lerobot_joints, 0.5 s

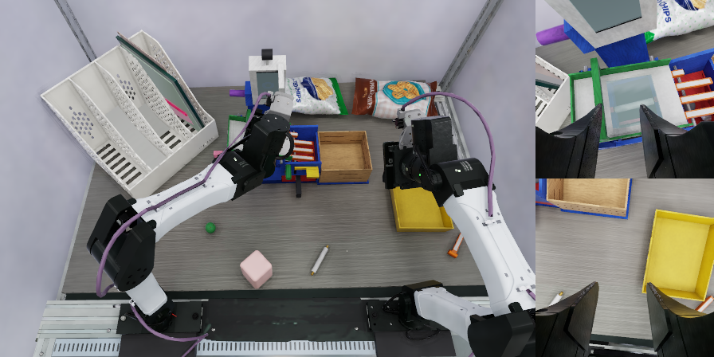R joints 10 64 65 -51 3 2, 279 -265 224, 63 6 -77, 11 -99 1, 48. L joints -46 97 74 -4 -38 -1, 407 44 235, 93 -7 -35, -16 -95 -25, 36. Camera -140 21 964, 49 2 -87, -1 -100 -2
{"right_j1.pos": 9.9, "right_j2.pos": 64.5, "right_j3.pos": 65.2, "right_j4.pos": -50.8, "right_j5.pos": 3.2, "right_j6.pos": 2.1, "right_grip.pos": 56, "left_j1.pos": -46.3, "left_j2.pos": 97.0, "left_j3.pos": 74.2, "left_j4.pos": -3.5, "left_j5.pos": -38.4, "left_j6.pos": -1.2, "left_grip.pos": 42}

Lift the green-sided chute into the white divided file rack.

{"right_j1.pos": 8.8, "right_j2.pos": 65.4, "right_j3.pos": 65.2, "right_j4.pos": -54.5, "right_j5.pos": 0.2, "right_j6.pos": 1.8, "right_grip.pos": 56, "left_j1.pos": -44.7, "left_j2.pos": 98.2, "left_j3.pos": 71.2, "left_j4.pos": 0.7, "left_j5.pos": -45.8, "left_j6.pos": -3.2, "left_grip.pos": 44}
